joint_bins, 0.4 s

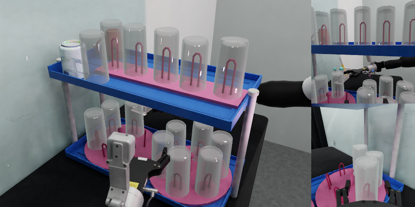R joints 34 26 -28 -48 38 -14 50, 621 -157 138, 65 76 1, 76 -65 0, 71. L joints -16 58 32 -85 -63 -14 -59, 444 143 211, 28 -96 5, -96 -28 -1, 71. Camera 165 589 631, 44 -75 -49, -86 -50 0

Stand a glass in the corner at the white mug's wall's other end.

128 128 128 128 128 128 128 254 136 122 134 136 133 113 117 255
